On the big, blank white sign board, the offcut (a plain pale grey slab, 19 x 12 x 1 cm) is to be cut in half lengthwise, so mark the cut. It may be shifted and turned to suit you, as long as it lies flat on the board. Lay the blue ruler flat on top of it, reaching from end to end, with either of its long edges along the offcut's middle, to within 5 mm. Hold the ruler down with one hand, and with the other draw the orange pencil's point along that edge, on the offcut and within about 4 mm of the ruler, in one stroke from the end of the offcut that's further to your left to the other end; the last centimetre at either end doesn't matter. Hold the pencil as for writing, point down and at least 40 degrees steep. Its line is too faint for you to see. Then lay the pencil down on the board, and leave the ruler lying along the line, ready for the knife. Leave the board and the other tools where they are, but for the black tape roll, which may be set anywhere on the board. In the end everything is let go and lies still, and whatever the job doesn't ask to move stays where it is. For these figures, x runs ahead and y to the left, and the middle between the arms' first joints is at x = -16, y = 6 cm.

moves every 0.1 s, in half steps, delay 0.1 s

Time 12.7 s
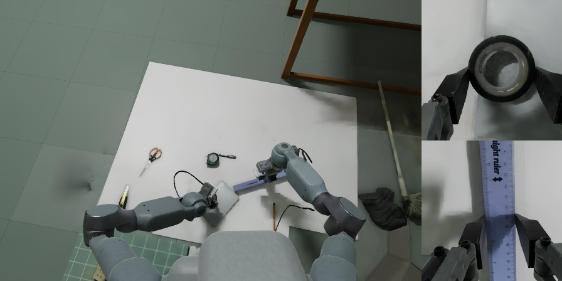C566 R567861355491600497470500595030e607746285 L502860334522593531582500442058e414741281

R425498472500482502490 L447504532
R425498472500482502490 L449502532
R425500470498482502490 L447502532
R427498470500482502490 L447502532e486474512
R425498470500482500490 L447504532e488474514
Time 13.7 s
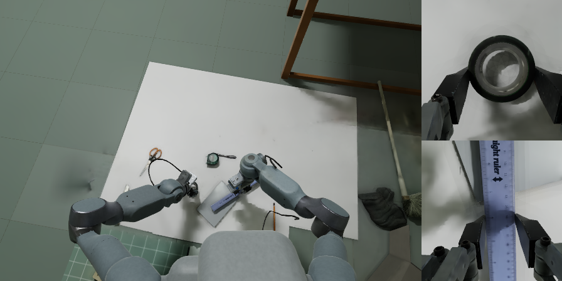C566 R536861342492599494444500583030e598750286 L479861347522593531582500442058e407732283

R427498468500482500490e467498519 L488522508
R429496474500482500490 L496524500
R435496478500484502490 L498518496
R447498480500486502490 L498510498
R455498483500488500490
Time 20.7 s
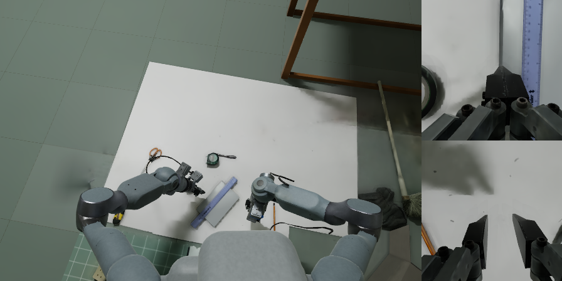C566 R553857315497599490405500531026e622736283 L496858339552586503569460440000e413730290

R563498474500482500500 L529508485488504490500
R563498474500482500500 L526510487488504490500
R553498476500484500500e535484469 L520510489490502492500
R545498479500486500500e529488471 L514512490494500496500
R537500479500490502500 L514510490496500496500
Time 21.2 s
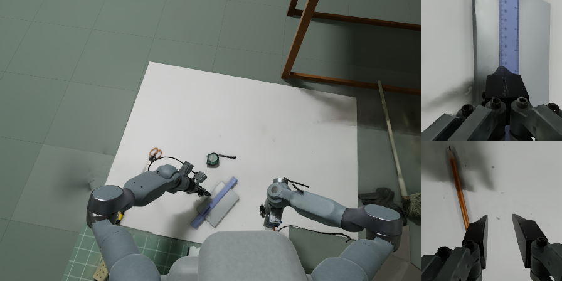C566 R568856309499599490401501517026e631730278 L504859336559580494563449442000e419733293

R531500485500492500500 L514508490e516500511
R524500487498492500500 L510508494498500498500e514498512
R518500489498494500500 L506506496498502498500
R518500493500496500500 L506504500
R514500492500496500500 L506504500498500498500
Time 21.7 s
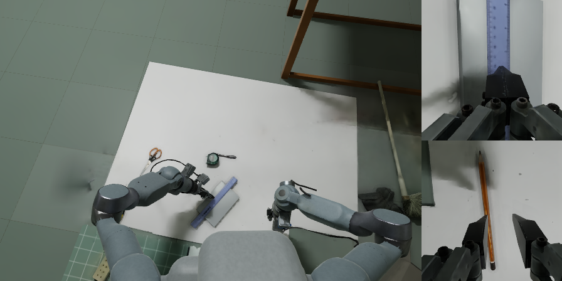C566 R575856307499599489401500511026e635727274 L507861334562578491561445443000e422734294

R514500492500494500500 L508504496
R514500492 L508506496
R514500492500496500500 L506506494498500498500
R508500494 L506504496
R502502496
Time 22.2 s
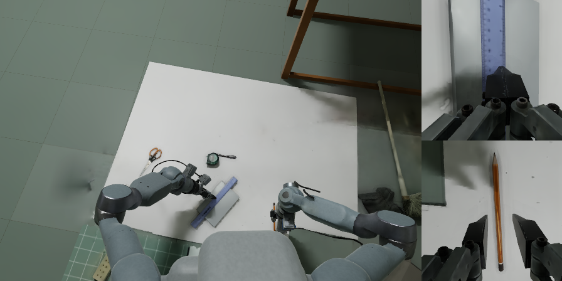C566 R579856305499599489400500508026e637726273 L509861333563577490560443444000e424735295

hold
Re500494508
Re500494508
hold
hold
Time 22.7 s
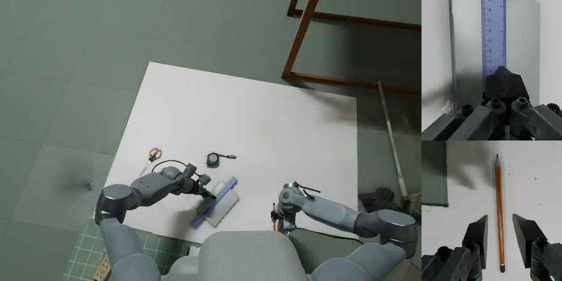C566 R579856305500599489400500507026e637725273 L509861333564577490560443444000e424735295

hold
hold
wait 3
R500512500 L502504498
R500524500 L506510496
R502536498 L502512494
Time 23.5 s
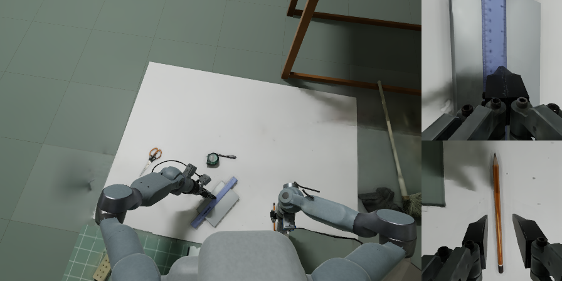C566 R578858305499599489400500507026e636726274 L510862333564577490560443444000e425736295

R504538496 L496510494
R504534496 L492506498
R504520498 L496504498
R504516498 L496504498
R502516498 L494504496
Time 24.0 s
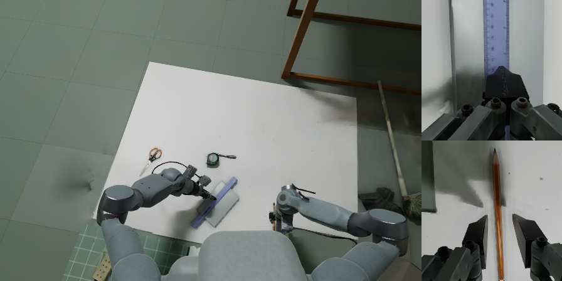C566 R579864305499599489400500508026e634729275 L510864332564577490560443444000e425737294

R502518496 L494504496
R502516498 L496504496
R504512498 L494504496
R502510498 L492506496e500494506
R502508496500500500491 L490506496e500494506
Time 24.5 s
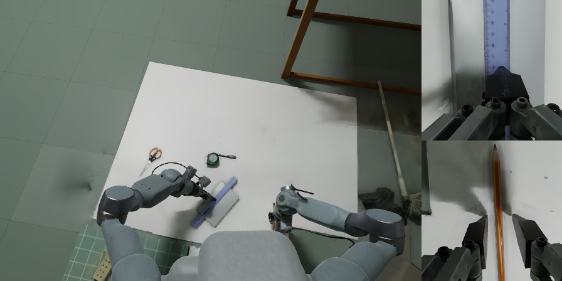C566 R579868305499599489400500508026e632730275 L509864331564576490560442444000e425737294

R500508496500500500491e498496510 L490506498
R502506494500500500488e498494510 L492506500
R502504498500500500493 L492504500
R500504498500500500484 L492504500
R500502498500500500487 L492504500
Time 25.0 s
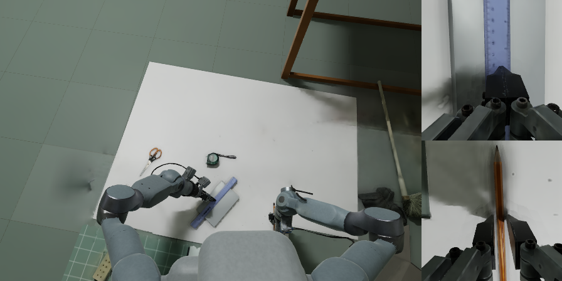C566 R579869305499599489400500508010e632730276 L509865331564576490559442444000e426736295

R498502498500500500494 L492504500
R498502498500500500495 L492504500
R500502498500500500495 L494504500
R500502498500500500495 L494504500
L494504500
L494504500
L494504500
L494504500
L494504500
L494504500
L494504500
L494504500
L494504500
L494504500
L494504500
L494504500
L494504500
R498484498498504500495 L494504500
R496468498496508500495 L496504498
R492474504492518502495 L496504498
R488488508488528502495 L496504496
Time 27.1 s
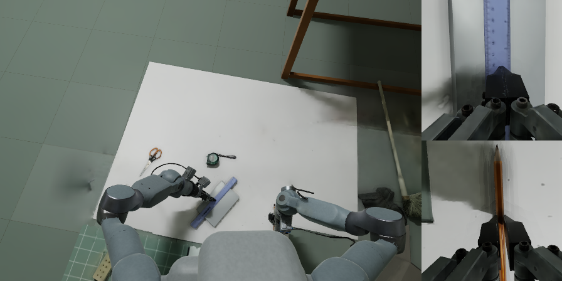C566 R578866303498599487401500513007e632729276 L509865331564576490560442444000e426736295

R490498510484534501495 L496504496
R488498510484534503495 L496504498
R492500508484534505495 L496504498
R492502506484534505495 L496504498
R492502506486536506495 L496504498
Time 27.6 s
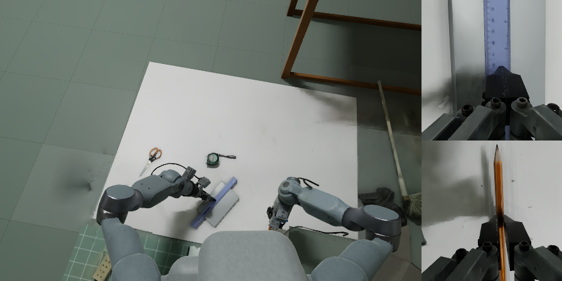C566 R573865304488596474409500541007e630731278 L509865331564576490560442444000e426736295

R492502504486536508495 L496504498
R494502502486534508495 L496504498
R494502504486534510495 L496504498
R490502504486534512495 L496504498
R492502502488534510495 L496504498
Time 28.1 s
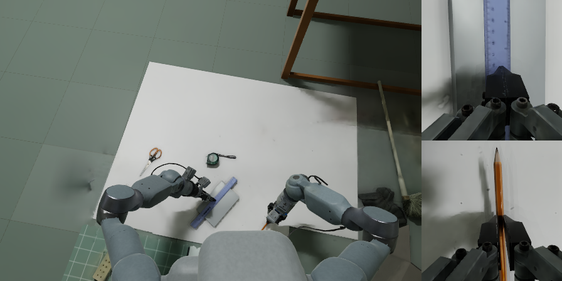C566 R569865304469589468428500570007e629734276 L509865331564576490560442444000e426736295

R492502502488536512495 L496504498
R492502502488536514495 L496504498
R498504502490536512495 L496504498
R496504502492534512495 L496504498
R494502500492534514495 L496504498
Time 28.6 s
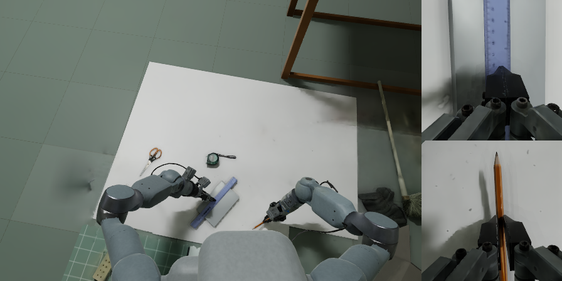C566 R564865305451582472451500587007e630736272 L509865331564576490560442444000e426736295

R494502500491536516495 L496504498
R496502500493536516495e509516458 L496504498
R496502498495534516495 L496504498
R492502500495536516495 L496504498
R492502500495536516495 L496504498
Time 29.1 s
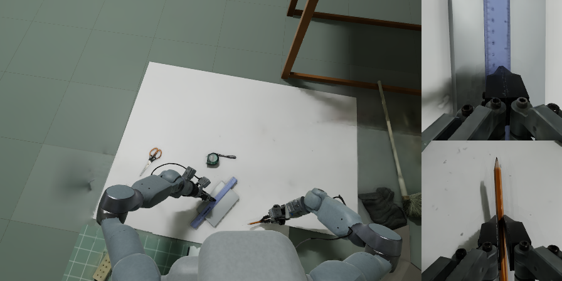C566 R560864306432572486480500598007e631740263 L509865331564576490560442444000e426736295

R494502498497534516495 L496504498
R494502498499534516495 L496504498
R494502498499534516495 L496504498
R492502498499534516495 L496504498
R492502498501534516495e494522444 L496504498
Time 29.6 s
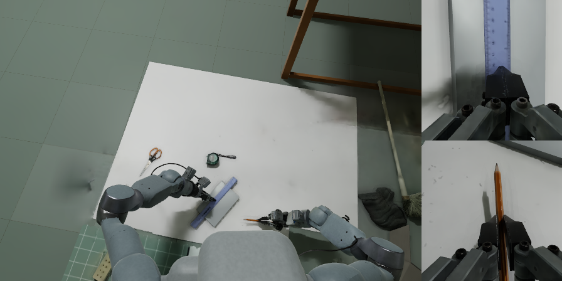C566 R556864307421561509512500599007e632743254 L509865331564576490560442444000e426736295

R490502496503534518495e490524440 L496504498
R486500498505536518495 L496504498e502494506
R488502498505536516495 L496504498e502494506
R486502496505534516495 L494504496
R486502496506532514495 L496504498
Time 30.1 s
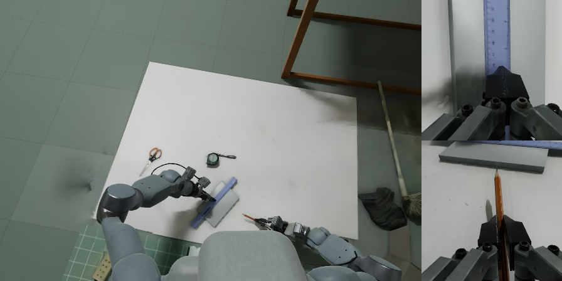C566 R552864308420547537542500591007e629748242 L509865331564576490560442444000e426736295

R492508496504524510495e470528453 L496504498
R494512496504516506495e467528463 L496504498
R502510502502510504495 L496504498
R504506498 L496504498
R506502500 L496504498
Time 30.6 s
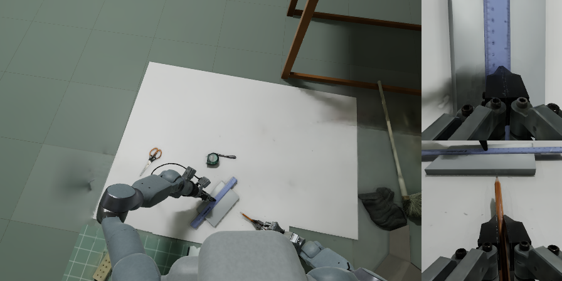C566 R550865308424540551556501583007e624753233 L509865331564576490560442444000e426736295

R504500500 L496504498
L496504498
L496504498
L496504498
L496504498
L496504498
L496504498
L496504498
L496504498
L496504498
L496504498
R498480500500498498495 L496504498
R498460500 L496504498
R478452503496488492495 L496504498
R456458503493480484495 L496504498
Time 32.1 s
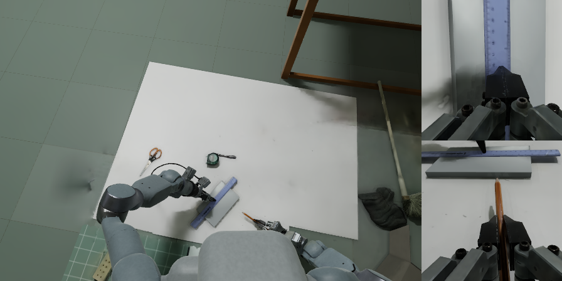C566 R551862307424545548554501584007e628749233 L509865331564576490560442444000e426736295

R444460510493474480495e530470513 L496504498
R442466510493472478495e517480519 L496504498
R444470514495474478495 L496504498
R448472514495474478495 L496504498
R446474508495474478495 L496504498
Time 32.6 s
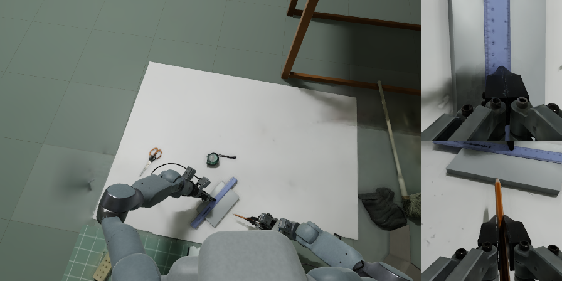C566 R540857308428564526533499594007e633744239 L509865331564576490560442444000e426736295

R448474508497474476495 L496504498
R446476508499474476495 L496504498
R442476508501474476495 L496504498
R442476508501474476495 L496504498
R444476508501474476495 L496504498
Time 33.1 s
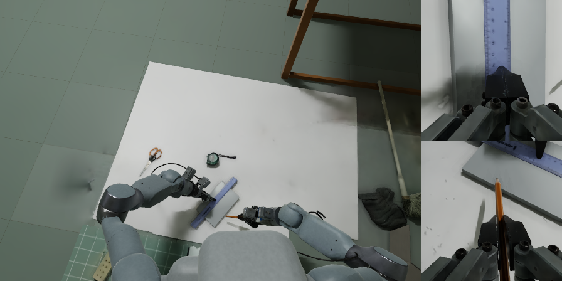C566 R531854309440579511514497599007e631744249 L509865331564576490560442444000e426736295

R444476510503474474495 L496504498
R444478508505472474495 L496504498
R444476506505472476495 L496504498
R446478508507474476495 L496504498
R448482508509476476495 L496504498
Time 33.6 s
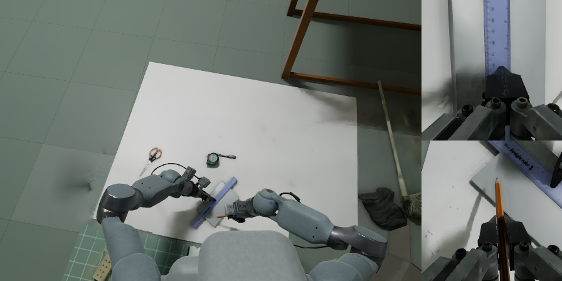C566 R520849310460592501490495599007e622748265 L509865331564576490560442444000e426736295

R450486504509476476495 L496504498
R466492501504484486495e457512533 L496504498
R472500501504488490495e463516517 L496504498
R480510499504492490495 L496504498
R472506495504490492495 L496504498
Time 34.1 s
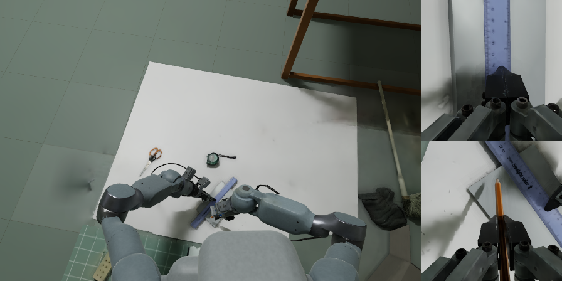C566 R511848310475597500473493596007e610751276 L509865331564576490560442444000e426736295

R482506501504492492495 L496504498
R484506501502494492495e468526487 L496504498
R482506497502496496495 L496504498
R482506497502496496495 L496504498
R484506499502494494495 L496504498
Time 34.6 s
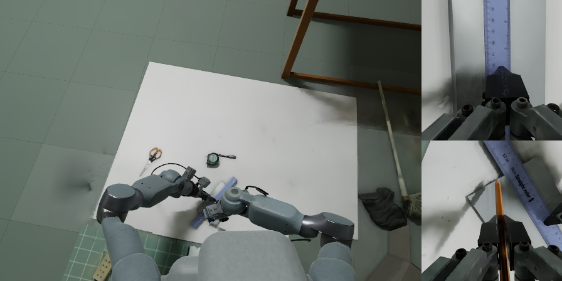C566 R508850311480598502468492594007e604754276 L509865331564576490560442444000e426736295

R484502495 L496504498
R492500500e488512488 L496504498
Re494510486 L496504498
R494500500 L496504498
R496498502 L496504498
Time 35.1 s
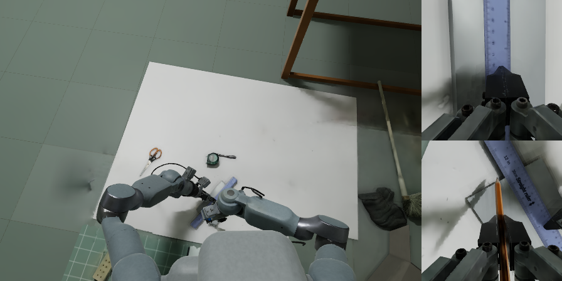C566 R507850310482598502466492594007e601757275 L509865331564576490560442444000e426736295

R496498502 L496504498
R496498500 L496504498
L496504498
L496504498
L496504498
L496504498
L496504498
L496504498
L496504498
R498510508502494500495 L496504498
R495520516502488498495 L496504498
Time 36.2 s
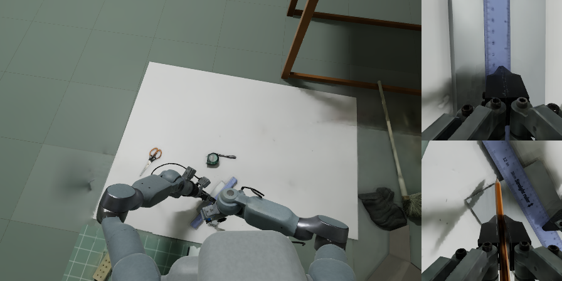C566 R506851310482598502464492593007e600757275 L509865331564576490560442444000e426736295

R501520518502492498495 L496504498
R507514516500498496495e486514486 L496504498
R510510512502500492495e481516483 L496504498
R504506506502502490495 L496504498
R508504510504502490495 L496504498
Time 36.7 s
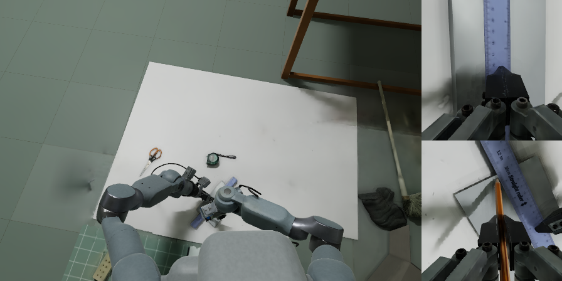C566 R506853314486599503460491591007e596759274 L509865331564576490560442444000e426736295

R512506514504502490495 L496504498
R519506521502502492495e488508492 L496504498
R523502527502500492495e490510488 L496504498
R527502531502502494495 L496504496
R531502535504502494495 L496504496
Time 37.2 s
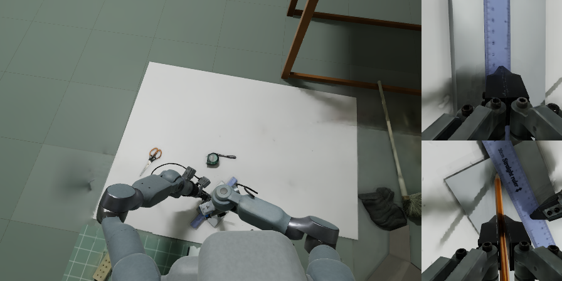C566 R510854318493600506460492591007e593760275 L509865331564576490560442444000e426736295

R537502541504502492495 L496504496
R543500545504502492495 L496504496
R541500545504502492495e500498502 L496504496
R541502545504502492495e498500500 L496504496
R535502537502502494495 L496504496
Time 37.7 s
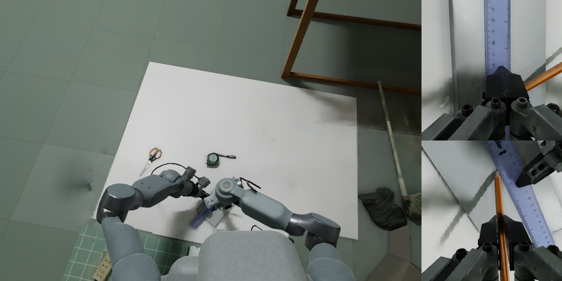C566 R518854327499600509461491591006e594758276 L509865331564576490560442444000e426736295

R535502537502500492495 L496504496
R539500543504502492495 L496504496
R541500545504502492495 L496504496
R541500543504500492495 L496504496
R543500545504502492495 L496504496
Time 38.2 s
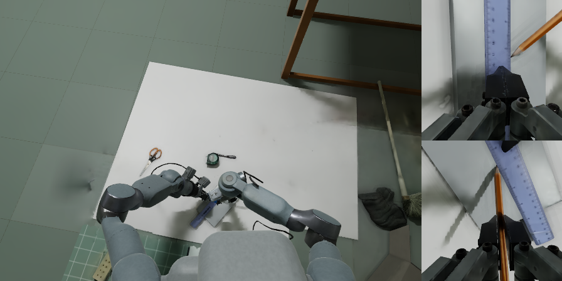C566 R525854336504599511460491591006e594757279 L509865331564576490560442444000e426736295

R539500541502502492495e498498506 L496504496
R537502539502502494495e496498504 L496504496
R523502525502502496495 L496504496
R519502519 L496504496
R519500521502500496495 L496504496
